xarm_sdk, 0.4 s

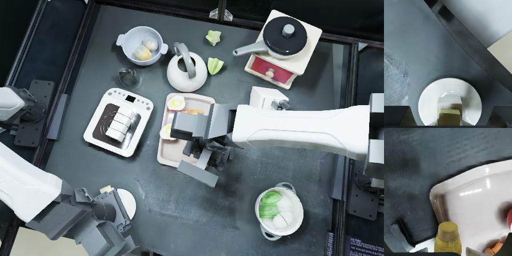R 37 -47 36, -5 7 -100, 22 97 6, 56. L -196 179 34, -13 -12 -98, -69 73 0, 31. Camera -114 -29 712, 23 6 -97, 20 -98 -1
right.set_servo_cartesian([37.3, -47.2, 36.0, 176.8, -3.5, 167.5])
right.set_gripper_position(640)
left.set_servo_cartesian([-196.3, 179.2, 34.2, 180.0, -10.4, -136.7])
left.set_gripper_position(352)

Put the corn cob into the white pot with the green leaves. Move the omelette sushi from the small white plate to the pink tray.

right.set_servo_cartesian([36.2, -46.4, 34.3, 176.8, -3.0, 167.5])
right.set_gripper_position(583)
left.set_servo_cartesian([-196.3, 179.1, 34.4, 179.9, -10.4, -136.7])
left.set_gripper_position(278)
